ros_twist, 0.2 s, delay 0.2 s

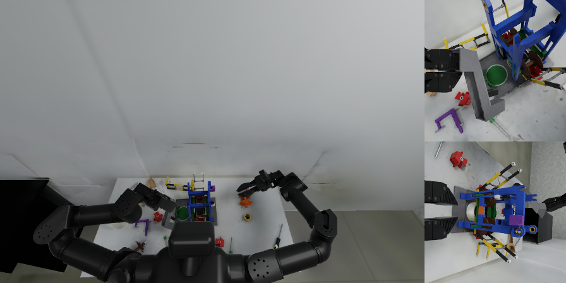R 406 -258 215, -11 81 -57, 99 14 0, 20. L 325 172 270, 31 -9 -95, -81 49 -31, 3. Camera -91 -56 1232, 67 -3 -74, -2 -100 2

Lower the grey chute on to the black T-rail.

right_twist: {linear: {x: 0.000, y: 0.000, z: 0.000}, angular: {x: 0.00, y: 0.00, z: 0.00}}
right_gripper: {position: 0.021}
left_twist: {linear: {x: 0.038, y: -0.100, z: 0.037}, angular: {x: 0.34, y: -0.17, z: -0.60}}
left_gripper: {position: 0.000}
